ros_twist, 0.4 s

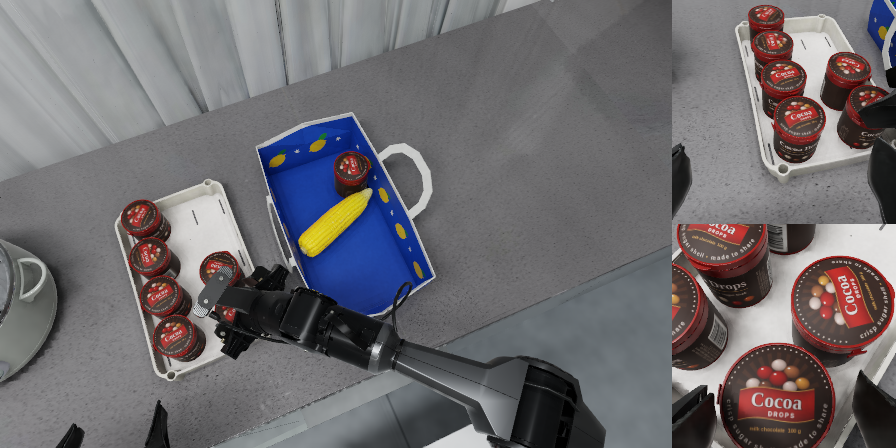R 391 71 91, 48 41 -78, 63 -78 -2, 70. L 270 234 205, 83 -19 -53, -23 -97 -1, 91. Camera 162 -7 793, 39 -15 -91, -39 -92 -1

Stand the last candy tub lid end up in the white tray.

right_twist: {linear: {x: 0.137, y: -0.212, z: 0.084}, angular: {x: -0.11, y: -0.30, z: -1.07}}
right_gripper: {position: 0.069}
left_twist: {linear: {x: 0.000, y: 0.000, z: 0.000}, angular: {x: 0.00, y: 0.00, z: 0.00}}
left_gripper: {position: 0.091}
